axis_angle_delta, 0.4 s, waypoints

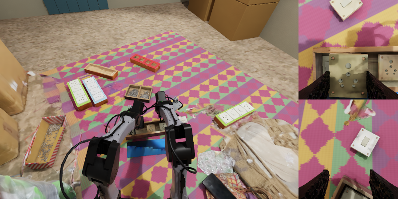R 482 -157 102, 40 -45 -80, -79 -61 -5, 59. L 405 74 98, 42 5 -91, 15 -99 1, 51. Camera -59 -20 881, 65 1 -76, 3 -100 0

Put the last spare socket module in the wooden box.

right position: 1.6 -5.5 0.0; rotation: -0.08 -0.08 -0.99 19.1; gripper: 5.8
left position: 0.0 -1.2 0.2; rotation: -0.30 -0.91 0.29 5.6; gripper: 4.7
